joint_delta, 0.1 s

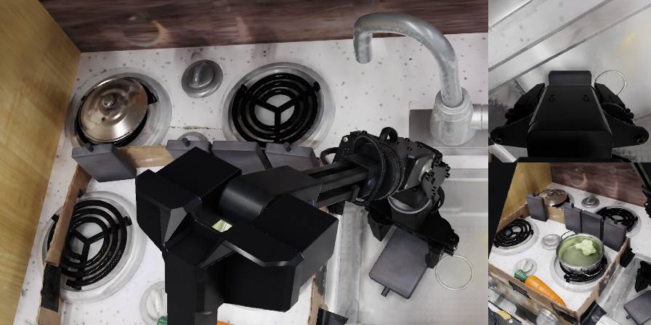R joints -29 33 22 3 41 -2, 267 -144 -29, -9 6 -99, -50 -87 0, 52. Camera 9 -191 705, 41 28 -87, 9 -96 -26

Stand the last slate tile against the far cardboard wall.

R503506497498495503501
